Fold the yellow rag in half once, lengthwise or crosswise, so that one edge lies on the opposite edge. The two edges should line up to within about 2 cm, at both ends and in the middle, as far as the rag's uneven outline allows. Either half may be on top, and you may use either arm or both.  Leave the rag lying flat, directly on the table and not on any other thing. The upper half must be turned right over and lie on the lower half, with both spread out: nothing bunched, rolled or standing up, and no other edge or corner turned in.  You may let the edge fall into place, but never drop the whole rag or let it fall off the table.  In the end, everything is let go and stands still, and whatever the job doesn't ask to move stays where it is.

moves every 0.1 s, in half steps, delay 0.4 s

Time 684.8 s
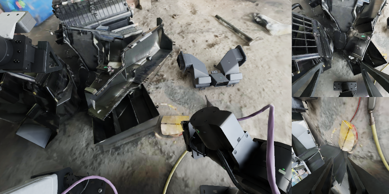C559 R528606286475579556518560422029 L431560312503589546600498496090

done
